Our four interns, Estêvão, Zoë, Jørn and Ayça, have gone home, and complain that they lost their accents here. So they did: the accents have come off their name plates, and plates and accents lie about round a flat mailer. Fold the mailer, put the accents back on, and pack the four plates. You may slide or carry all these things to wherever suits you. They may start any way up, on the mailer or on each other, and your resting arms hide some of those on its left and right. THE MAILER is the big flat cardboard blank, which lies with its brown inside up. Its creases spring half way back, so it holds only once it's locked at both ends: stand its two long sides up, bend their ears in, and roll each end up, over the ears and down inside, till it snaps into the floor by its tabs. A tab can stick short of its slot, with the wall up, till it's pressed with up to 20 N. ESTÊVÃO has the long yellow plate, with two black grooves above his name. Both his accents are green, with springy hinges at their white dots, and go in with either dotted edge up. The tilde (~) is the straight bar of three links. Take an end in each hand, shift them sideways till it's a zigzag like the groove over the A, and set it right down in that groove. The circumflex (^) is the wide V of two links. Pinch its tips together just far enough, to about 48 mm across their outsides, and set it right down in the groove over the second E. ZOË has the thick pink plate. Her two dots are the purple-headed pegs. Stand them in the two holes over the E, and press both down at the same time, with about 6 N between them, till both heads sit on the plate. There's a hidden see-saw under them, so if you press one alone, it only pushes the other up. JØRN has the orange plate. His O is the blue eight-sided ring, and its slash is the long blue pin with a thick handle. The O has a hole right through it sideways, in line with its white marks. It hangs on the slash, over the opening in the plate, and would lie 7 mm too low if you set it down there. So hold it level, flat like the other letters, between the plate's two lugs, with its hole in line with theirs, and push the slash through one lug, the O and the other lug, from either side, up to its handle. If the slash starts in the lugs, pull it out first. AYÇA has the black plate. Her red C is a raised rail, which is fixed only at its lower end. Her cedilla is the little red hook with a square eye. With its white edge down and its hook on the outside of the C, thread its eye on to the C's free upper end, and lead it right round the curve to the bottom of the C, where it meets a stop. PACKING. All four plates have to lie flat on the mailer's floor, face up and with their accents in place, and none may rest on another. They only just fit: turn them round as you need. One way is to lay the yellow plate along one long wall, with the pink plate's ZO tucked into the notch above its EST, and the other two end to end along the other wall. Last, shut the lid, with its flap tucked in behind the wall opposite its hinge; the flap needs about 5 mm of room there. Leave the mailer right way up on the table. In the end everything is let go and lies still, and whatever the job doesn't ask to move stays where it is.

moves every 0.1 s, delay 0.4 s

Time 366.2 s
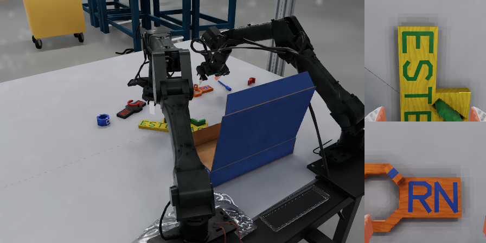C531 R522642574473586544586501552083 L472635504490599511521492597062

R501504500
R501505500
R501504500
R501505500
R501505500
R501504500 L500508498498500501500
R501505500 L501519495494501503500
R501504500 L501525492492501503500
R501504500 L501525493492501502500
R501505500 L500525493493500501500
R501505500 L499523494494500500500
R501505500 L499519494495500500500
R501505500 L499518495495500500500
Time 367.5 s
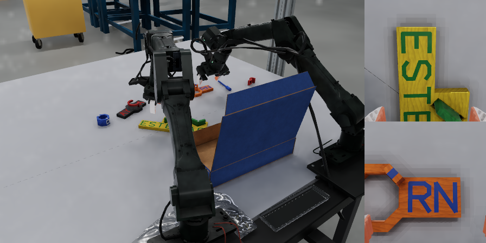C531 R522642574473586544586501552083 L472636504487599510523493597062

R501504500 L500518495495500500500
R501504500 L500518495495500499500
R500504500 L500518496496500499500
R500504499 L500518497496500499500
